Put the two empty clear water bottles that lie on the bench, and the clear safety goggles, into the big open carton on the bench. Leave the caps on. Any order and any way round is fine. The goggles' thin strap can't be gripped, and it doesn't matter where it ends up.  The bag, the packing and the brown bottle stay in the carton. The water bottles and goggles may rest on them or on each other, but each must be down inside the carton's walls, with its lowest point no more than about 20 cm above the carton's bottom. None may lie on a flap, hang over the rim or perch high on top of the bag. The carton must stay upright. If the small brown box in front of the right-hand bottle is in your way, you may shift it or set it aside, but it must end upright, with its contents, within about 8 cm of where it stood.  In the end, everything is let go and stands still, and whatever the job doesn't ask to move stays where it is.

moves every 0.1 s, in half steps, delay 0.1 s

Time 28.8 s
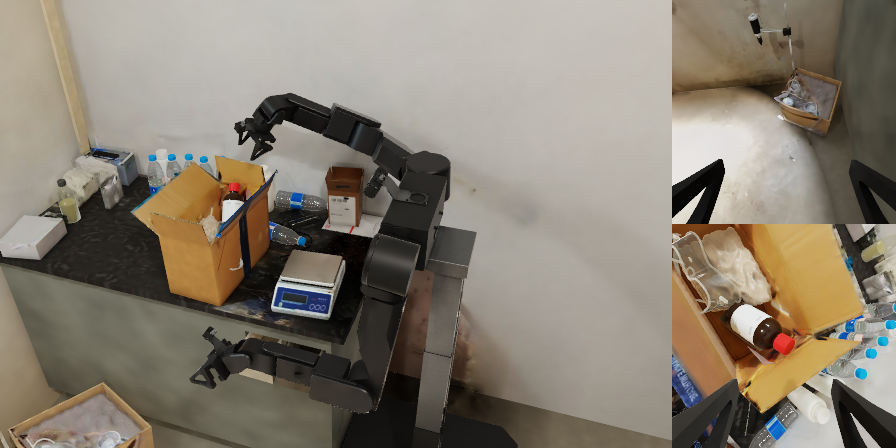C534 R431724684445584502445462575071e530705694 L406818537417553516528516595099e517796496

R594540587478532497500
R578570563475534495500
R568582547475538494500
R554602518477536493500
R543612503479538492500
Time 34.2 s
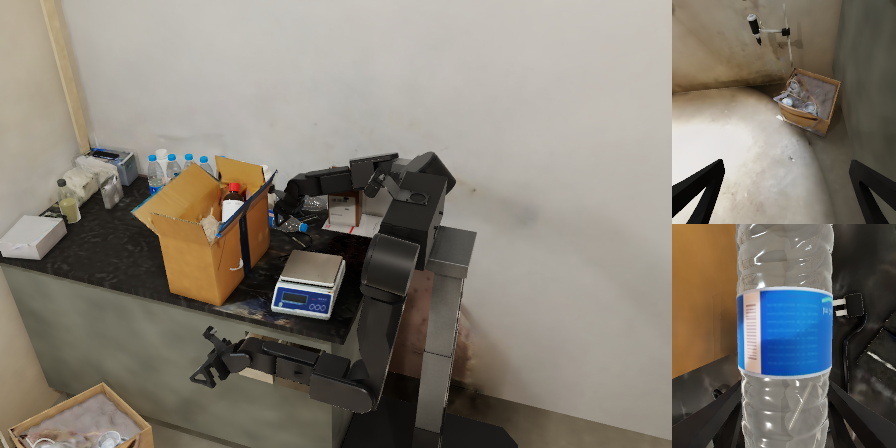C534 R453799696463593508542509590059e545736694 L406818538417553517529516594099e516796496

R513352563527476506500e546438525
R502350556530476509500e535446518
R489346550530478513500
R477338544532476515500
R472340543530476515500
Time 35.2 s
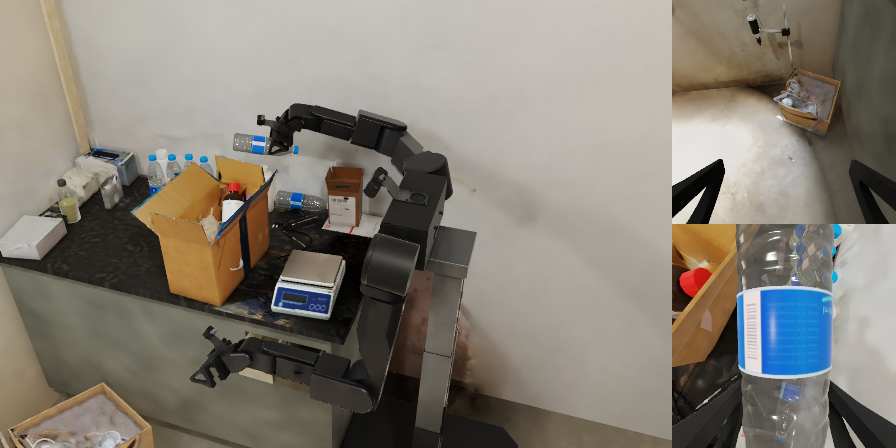C534 R443733712443577528494462592059e547710699 L406818538417553517529516594099e516796496

R417436429516456503500
R421460421514456497500
R420472413509456497500e413486468
R419488403508458493500e406490460
R416496395504458492500
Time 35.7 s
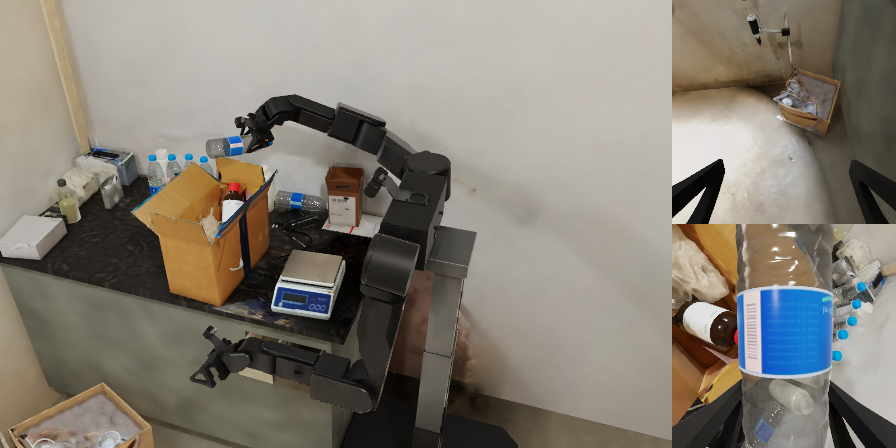C534 R424725691437577512456452576059e529704693 L406818538417553517529516594099e516796496

R419508396504456492500
R421522404506458492500
R430556418506464487500
R434576423506466485500
R451600447504474486500
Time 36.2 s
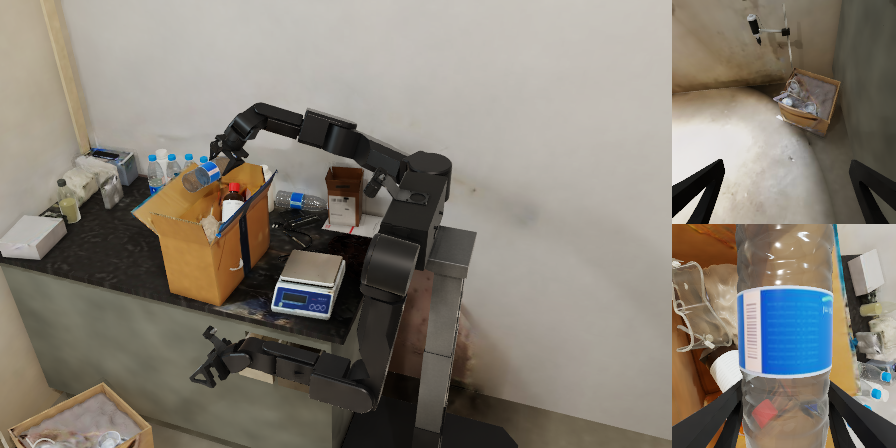C534 R405734664443582491425454548059e506701678 L406818538417553517529516594099e516796496

R461614467504484486500
R476620485504488486500
R482628485504490486500
R490604489503496489500e462532449
R493574492504498492500
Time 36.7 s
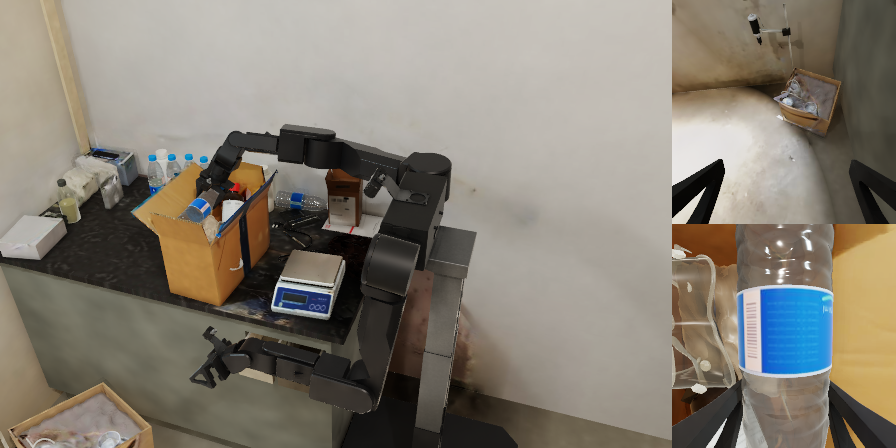C534 R396757655452587485415459532059e491702663 L406818537417553516529516595099e516796496

R492544494
R493536498
R495536497501502497500
R497542497
R496526495
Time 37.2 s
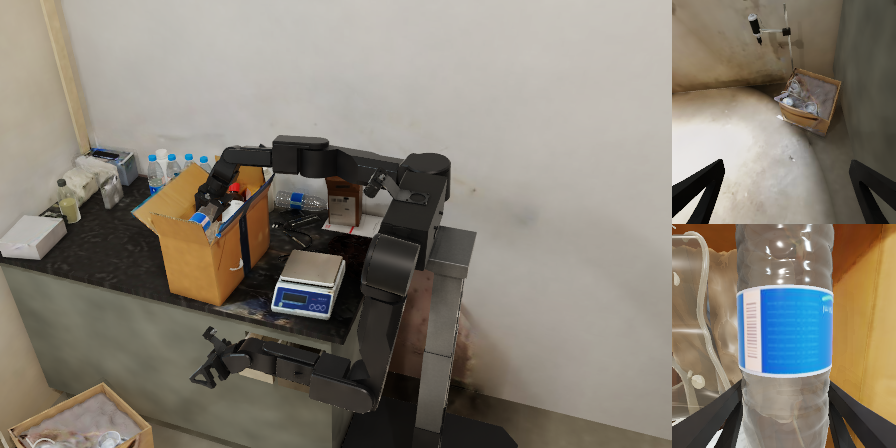C534 R395769654455588487413461530059e486706656 L406818537417553516529516595099e516796496

R499510498
hold
hold
hold
R501502502500500500514
R501502502500500500512
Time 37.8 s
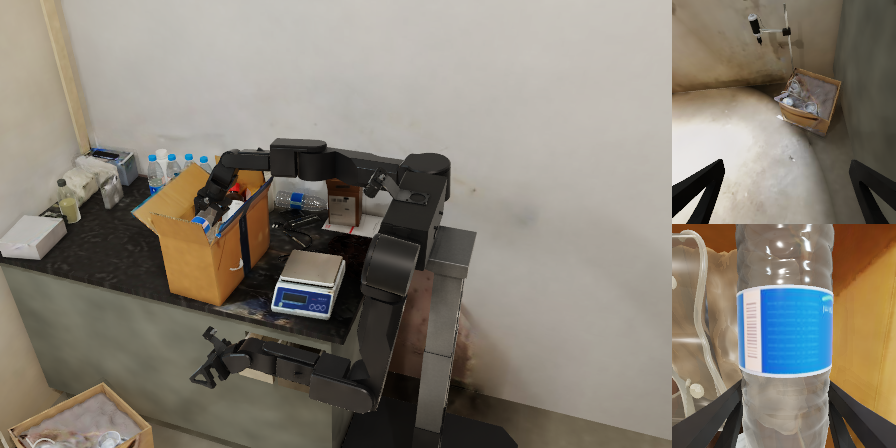C534 R394772653456589487413461530061e485707653 L406818537417553516529516595099e516796496

R501502502500500500508
hold
hold
hold
R509482503
R519462506
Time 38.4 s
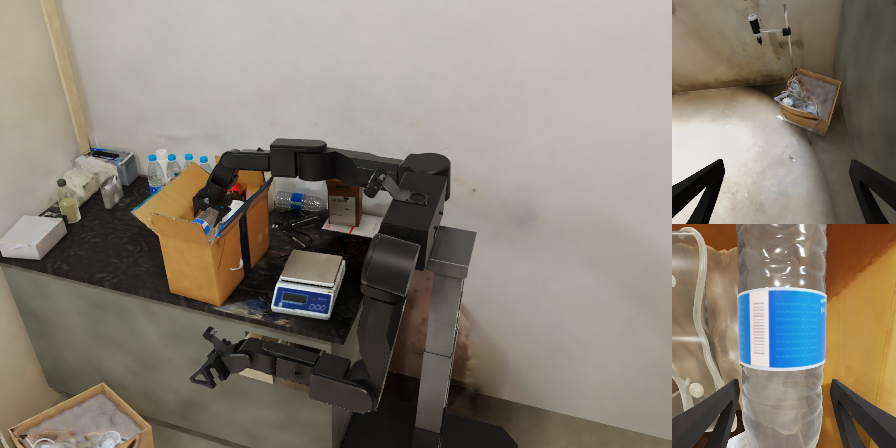C534 R394772654457589489413462530070e485707654 L406818537417553516529516595099e516796496

R521440499495500504500
R520432508
R518410504498504507500
R518392503501508508500
R517384501501506510500
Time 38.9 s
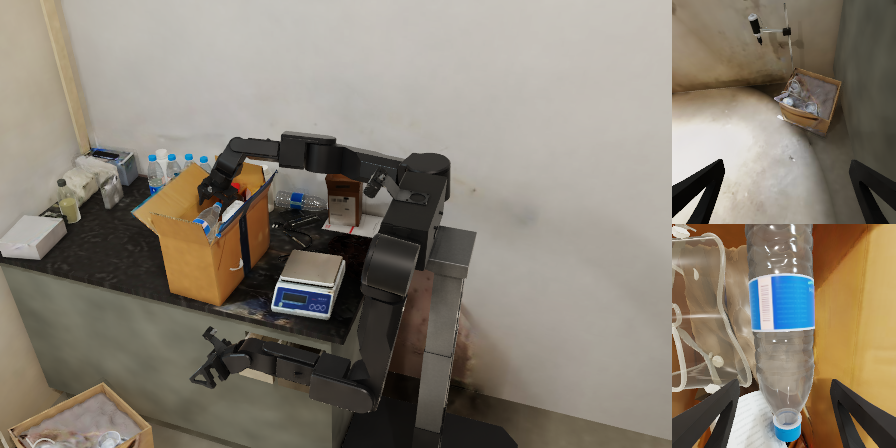C534 R400763656458590491414463534070e492707664 L406818537417553516528516595099e517796496

R516386505503506508500
R509408501501504508500
R504430501501502508500
R505462503
R503476503
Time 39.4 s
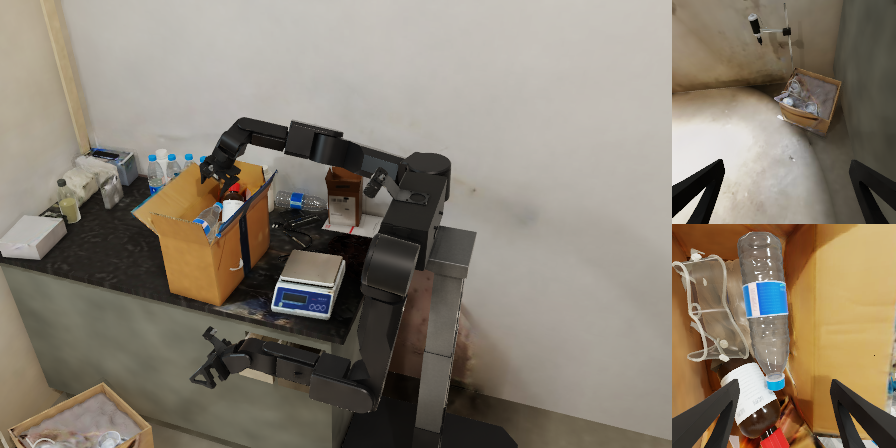C534 R403744656455589496417460539070e497704670 L406818537417553516528516595099e517796496

R501478504
R501478502
R501478502
R501478504
R501482504
R501492502
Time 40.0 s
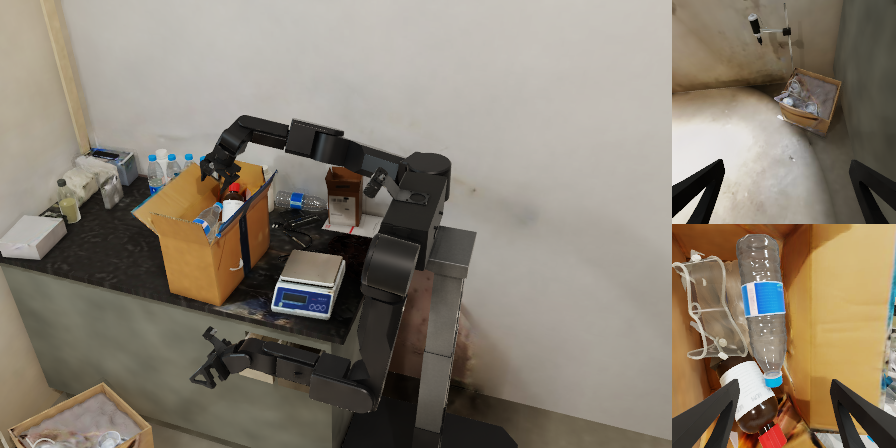C534 R403741657454588496418459539070e498703671 L406818537417553516528516595099e517796496

hold
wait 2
R510484518501504504500
R521468537502510506500
R538446570501518510500
R545432586502522514500
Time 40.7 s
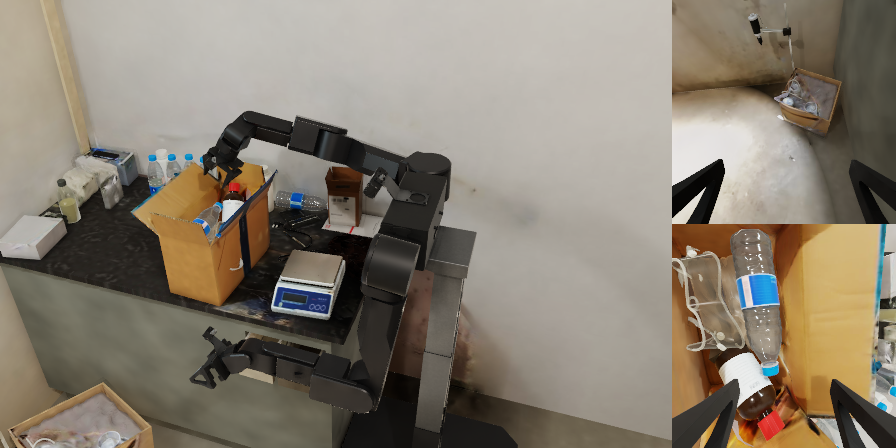C534 R406737661451587498421456543070e502703675 L406818537417553516528516595099e517796496

R553428598503524516500
R557436597505524515500
R563462601506528511500
R569484606503530508500
R571512607503532503500
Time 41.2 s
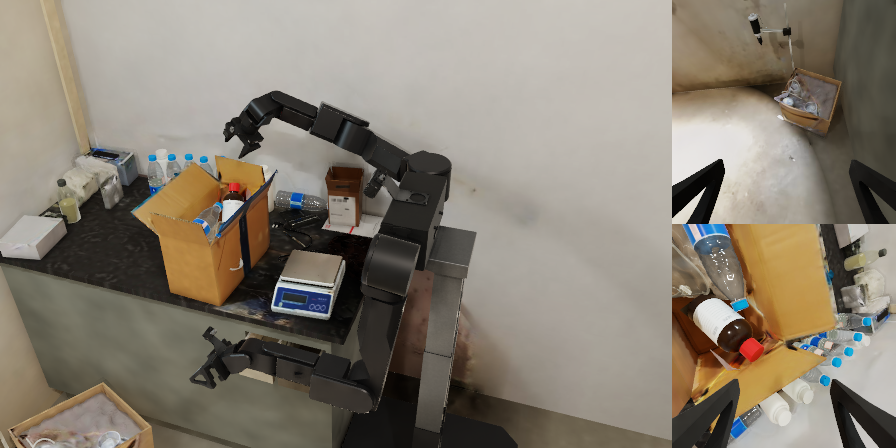C534 R419722687443581514439447558070e519702688 L406818537417553516528516595099e517796496

R572532609503534501500
R570566599503534497500
R571578593506536494500
R572594577508538491500
R570602565507540489500
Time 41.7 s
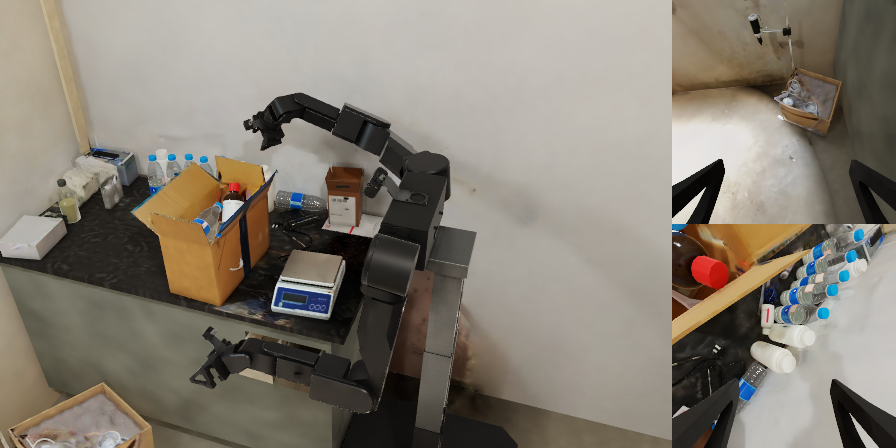C534 R436731713449579534462444574070e536708696 L406818537417553516528516595099e517796496

R567616550508538487500
R563620544511538488500
R561628532510536486500
R561634526510536484500
R558636523510536484505
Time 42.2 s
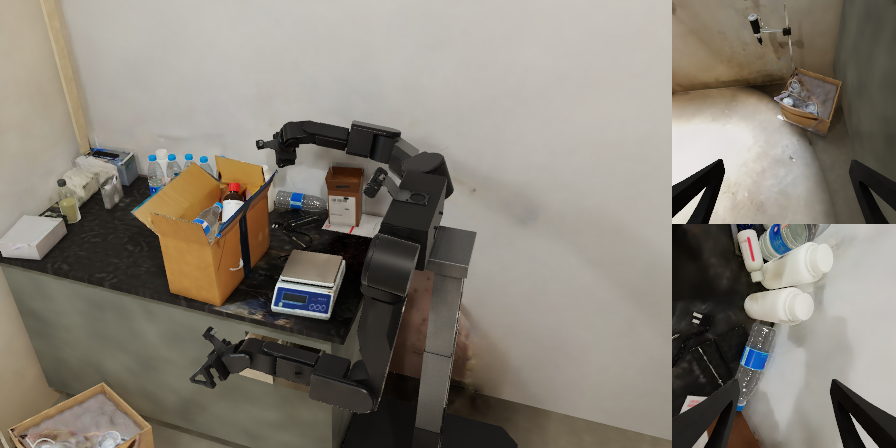C534 R452756726471579554488441580070e545718698 L406818537417553516528516595099e517796496

R559636520507538483505
R556640517507538483500
R550642517507536483500
R544636511505532484500
R542620511506530485500
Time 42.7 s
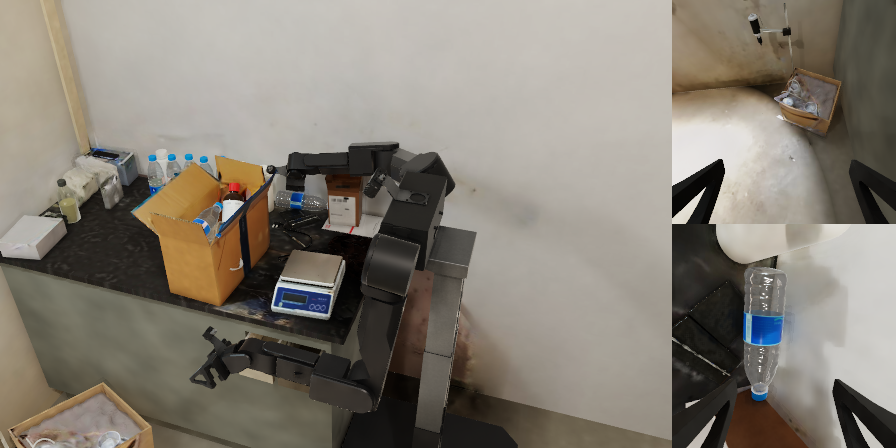C534 R465781733496576565509436576074e544729696 L406818537417553516529516595099e517796496

R532586508504522488500
R525566504503514489500
R510538499502506493500
R504526494
R499520492
